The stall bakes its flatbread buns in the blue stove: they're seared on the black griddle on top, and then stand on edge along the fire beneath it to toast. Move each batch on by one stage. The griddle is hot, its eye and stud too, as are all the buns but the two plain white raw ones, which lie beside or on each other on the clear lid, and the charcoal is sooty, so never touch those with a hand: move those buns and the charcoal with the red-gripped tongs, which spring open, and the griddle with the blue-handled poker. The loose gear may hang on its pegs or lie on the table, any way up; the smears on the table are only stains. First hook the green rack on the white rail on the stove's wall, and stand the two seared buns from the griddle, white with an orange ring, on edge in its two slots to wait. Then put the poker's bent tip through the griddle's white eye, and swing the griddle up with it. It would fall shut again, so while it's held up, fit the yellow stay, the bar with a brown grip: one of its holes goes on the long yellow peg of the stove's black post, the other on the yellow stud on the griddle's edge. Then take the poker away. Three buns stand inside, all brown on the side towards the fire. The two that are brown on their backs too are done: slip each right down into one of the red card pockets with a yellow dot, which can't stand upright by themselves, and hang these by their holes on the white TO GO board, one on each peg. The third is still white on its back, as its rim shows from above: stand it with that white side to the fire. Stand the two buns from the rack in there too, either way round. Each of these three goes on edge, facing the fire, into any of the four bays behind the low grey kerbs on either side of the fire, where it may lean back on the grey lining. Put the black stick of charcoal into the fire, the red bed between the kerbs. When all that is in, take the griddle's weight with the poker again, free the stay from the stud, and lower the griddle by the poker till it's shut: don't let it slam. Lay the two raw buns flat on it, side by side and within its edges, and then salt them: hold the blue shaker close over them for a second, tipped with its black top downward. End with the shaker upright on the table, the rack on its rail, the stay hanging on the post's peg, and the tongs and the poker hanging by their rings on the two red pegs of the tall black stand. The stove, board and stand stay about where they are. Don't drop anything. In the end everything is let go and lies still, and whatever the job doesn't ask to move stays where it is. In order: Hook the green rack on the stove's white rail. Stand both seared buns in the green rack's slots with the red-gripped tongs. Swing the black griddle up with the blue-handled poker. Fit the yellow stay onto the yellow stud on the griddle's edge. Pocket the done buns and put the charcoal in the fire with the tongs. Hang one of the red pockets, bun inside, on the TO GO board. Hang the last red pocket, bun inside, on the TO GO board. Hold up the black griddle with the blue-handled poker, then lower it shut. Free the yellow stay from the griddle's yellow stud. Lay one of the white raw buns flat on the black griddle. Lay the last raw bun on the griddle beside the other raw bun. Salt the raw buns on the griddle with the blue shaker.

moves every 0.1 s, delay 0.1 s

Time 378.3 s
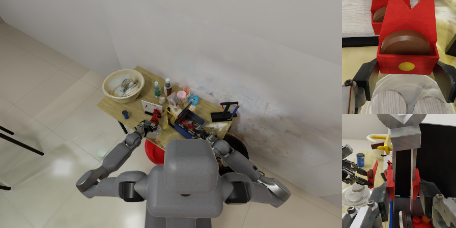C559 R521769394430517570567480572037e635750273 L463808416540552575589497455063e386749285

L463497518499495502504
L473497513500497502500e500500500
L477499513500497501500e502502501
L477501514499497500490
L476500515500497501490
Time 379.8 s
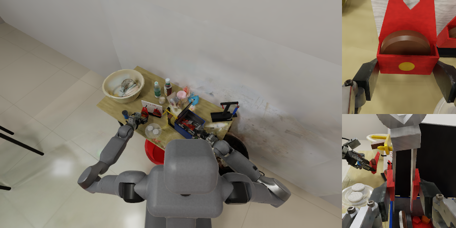C559 R521769394430517570567480572037e635750273 L442808432530555578594499465063e387750290

L499500502500499500490e498496503
Le497496502
L499500500500500501504
hold
L499499500500500501490
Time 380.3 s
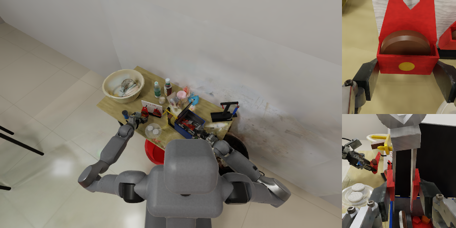C559 R521769394430517570567480572037e635750273 L442808433529555578594499466063e387750292

hold
L499499501500500500504
hold
L499500500500500500490
hold
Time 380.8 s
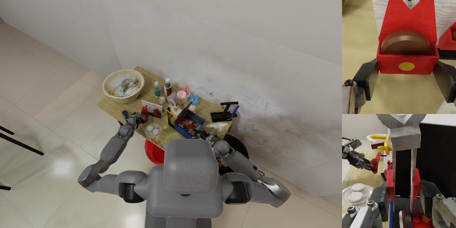C559 R521769394430517570567480572037e635750273 L442808433529555578594500466063e387750292

L499500500500500500504
L500500504
L502500508500500500490
L503502510502500500490
L504504509503500499504
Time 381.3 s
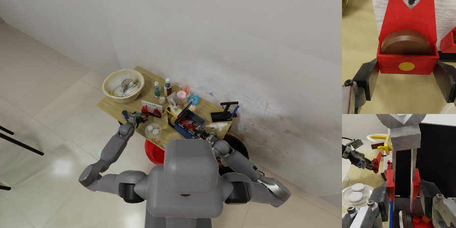C559 R521769394430517570567480572037e635750273 L443808435529555579594500466063e388750293

L502506507503500499500
L502505507504500499490
L501504506504500499490
L502505505505500498504
L502505505507500497500
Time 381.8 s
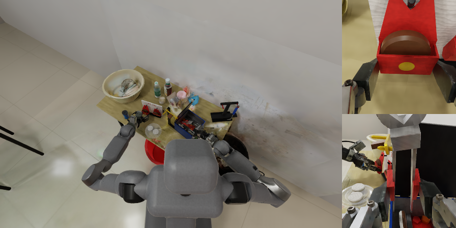C559 R521769394430517570567480572037e635750273 L444809439530548582594500466063e390753294

L502505505507500497490
L501504502503500499490
L500503500500500500504
hold
L500500501500500500490
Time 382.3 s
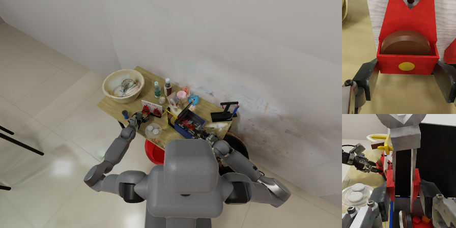C559 R521769394430517570567480572037e635750273 L445810440531541586594500466063e392756293

L500501501
L500501500500500500515
L500500500500500500515
L501500500500500500512
hold
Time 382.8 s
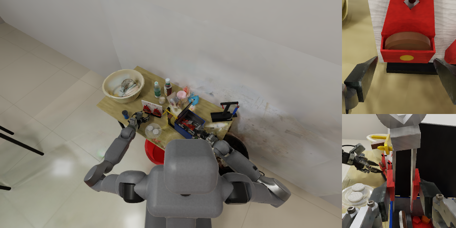C559 R521769394430517570567480572037e635750273 L445810440531541586594500466074e392756293

hold
hold
hold
L498497493
L495493485
L492490482
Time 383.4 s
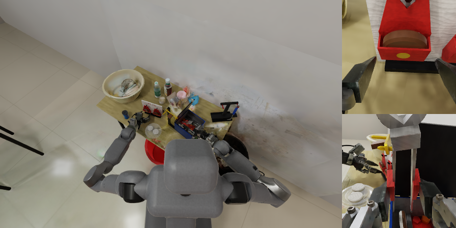C559 R521769394430517570567480572037e635750273 L445810439532541585594500466076e391755292

L493490484
L495492486
L496494488
L497496493
L498496495
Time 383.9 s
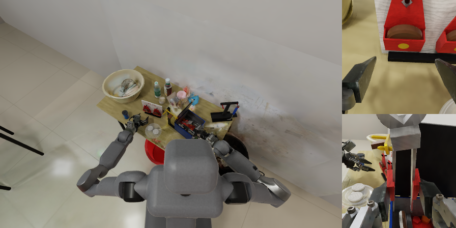C559 R521769394430517570567480572037e635750273 L442806431532541585594500466076e386750286

L496495495
L496495494
L496496494
L497496494
L497496495
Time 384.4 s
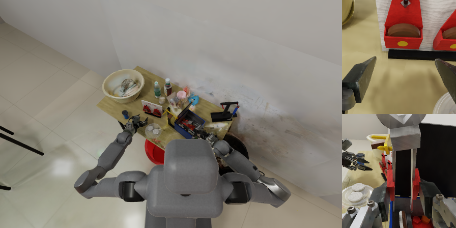C559 R521769394430517570567480572037e635750273 L441805428532541585594500465076e385748284

L498497498
L498499500
L498499500
L498499500
L498499500
L498499501
L498499501
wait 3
R501506500
R501511501501501500500
R501513501
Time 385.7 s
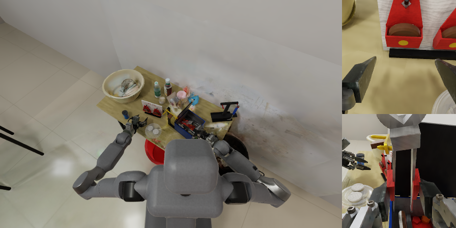C559 R522770394430517570567479571037e635751272 L440804428531541585594500466076e384747283

R500508500
R501506501
R501506501
R501508501
R500508500
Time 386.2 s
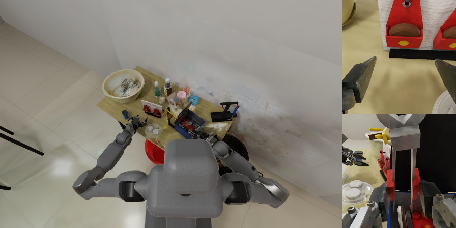C559 R522774394431517570567479571037e634752272 L440804428531541586594500466076e384746283

R500509500
R500506500
R500503500
hold
hold
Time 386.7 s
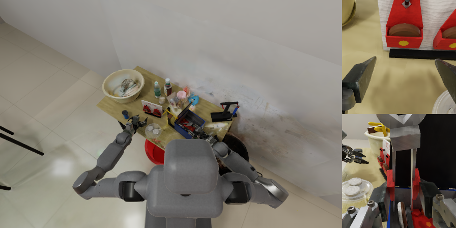C559 R522777394431517570567479571037e633753272 L440804428531541586594500466076e384746283

R500500500501500500484
R500500500501500500484
R501500500500500500487
R501500500500500500492
R500500500500500500492
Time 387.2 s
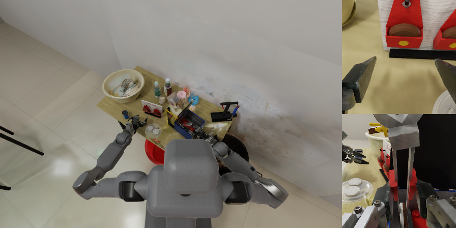C559 R522777394431516570567479571029e633753272 L440804428531541586594500466076e384746283

R501500500500500500492
R500495500
R499489499
R499484499
R499481498
R504478501500501499490
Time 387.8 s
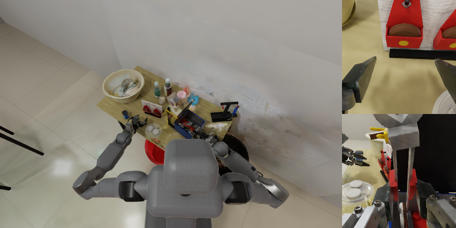C559 R521773394431516570567479571029e634752272 L440804428531541586594500466076e384746283

R508476504499501498490
R520478510498501497490
R530484514498501497490
R528489514499501497490
R524494521497501500490
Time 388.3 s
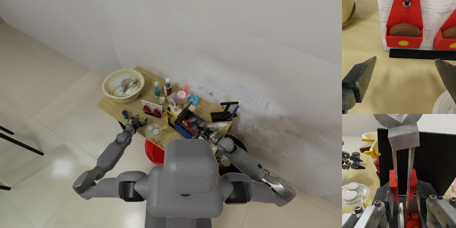C559 R529765397432521570567480571029e639745273 L440804428531541586594500466076e384746283

R522496528495501503490
R523496533495502504490
R519497531497501505490e492513511
R515499527498501506490e490515510
R513500523498501506490
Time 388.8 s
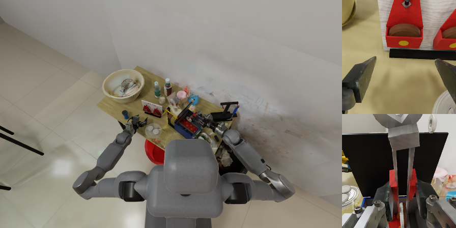C559 R538765408431522569568490572029e638746278 L440804428531541586594500466076e384746283

R510499518499500504490
R508499514499500503490
R505502509499501503490
R503505506
R502507504499500502490
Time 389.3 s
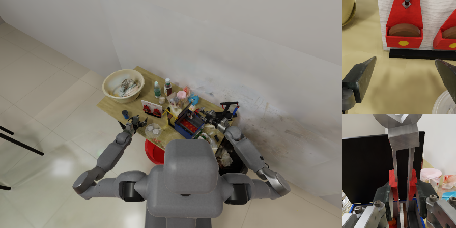C559 R542765415430519569569496572029e635750281 L440804428531541586594500466076e384746283

R502507504
R502505505500500502490
R501505504500500503490
R501505503
R501502501
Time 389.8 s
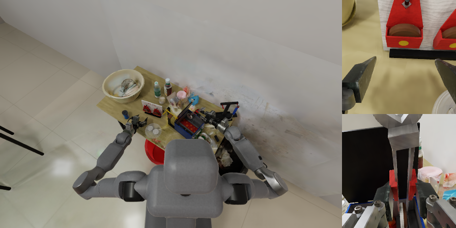C559 R543769417429517568569499572029e634752282 L440804428531541586594500466076e384746283

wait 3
R500499501
R500500501501499500490
R501505501500499500490
R501512502
R500509502
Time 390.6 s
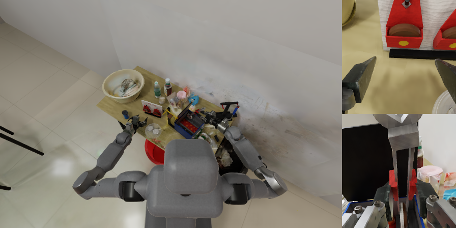C559 R543770417428517568568499573029e633752282 L440804428531541586594500466076e384746283

R501508502498500502490
R502507503498500502490
R503509503498500502490
R501504502
R502504503498500502490
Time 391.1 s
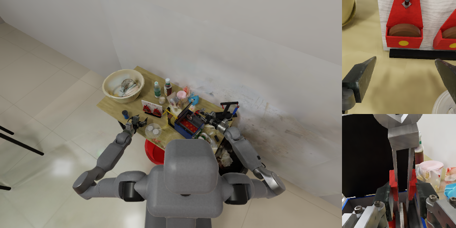C559 R544774418428517567568503573029e632754282 L440804428531541586594500466076e384746283

R502504504497500503490
R504506505496500503490
R504505505497500502490
R503503504
R500501501
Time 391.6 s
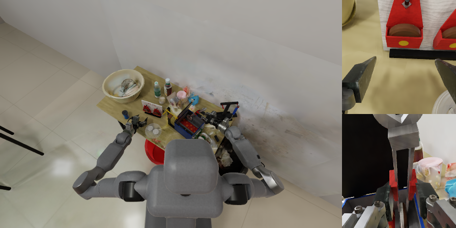C559 R545776420427516566568509573029e631755284 L440804428531541586594500466076e384746283

hold
hold
R499500500499500501514
R499500500499500501506
hold
